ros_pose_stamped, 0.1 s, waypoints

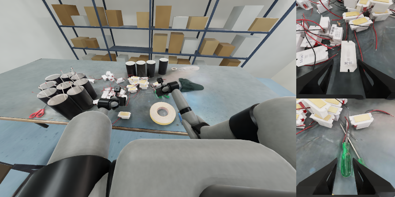R 622 -37 44, 61 25 -75, 38 -92 0, 41. L 537 284 33, 74 -7 -67, -11 -99 -1, 67. Base. Camera 64 61 547, 69 0 -72, 0 -100 1
right_pose: {position: {x: 0.6220, y: -0.0371, z: 0.0440}, orientation: {x: -0.919, y: -0.182, z: -0.344, w: 0.068}}
right_gripper: {position: 0.0407}
left_pose: {position: {x: 0.5375, y: 0.2836, z: 0.0329}, orientation: {x: 0.911, y: -0.052, z: 0.408, w: 0.016}}
left_gripper: {position: 0.0668}
base: {forward: 0.0000, left: 0.0000, turn_left: 0.000}

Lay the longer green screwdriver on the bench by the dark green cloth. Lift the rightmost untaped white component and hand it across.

right_pose: {position: {x: 0.6219, y: -0.0372, z: 0.0390}, orientation: {x: -0.919, y: -0.183, z: -0.342, w: 0.069}}
right_gripper: {position: 0.0425}
left_pose: {position: {x: 0.5395, y: 0.2830, z: 0.0268}, orientation: {x: 0.910, y: -0.053, z: 0.410, w: 0.016}}
left_gripper: {position: 0.0681}
base: {forward: 0.0000, left: 0.0001, turn_left: 0.000}
